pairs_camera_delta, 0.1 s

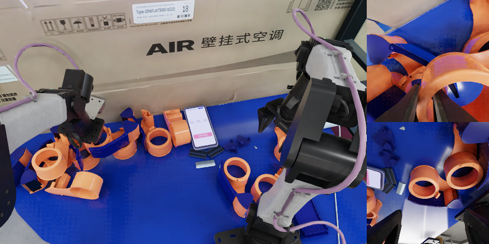R 224 42 682, -25 70 67, 57 67 -48, 66. L -273 36 770, -14 30 94, 96 28 6, 13. Camera 733, 0 -60 -80

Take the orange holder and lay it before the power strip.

R: position x=-49 y=-28 z=-25 rotation rx=-1.9 ry=+9.0 rz=+15.7 | L: position x=+4 y=-26 z=-45 rotation rx=-1.7 ry=+0.0 rz=+0.6 grip=-13
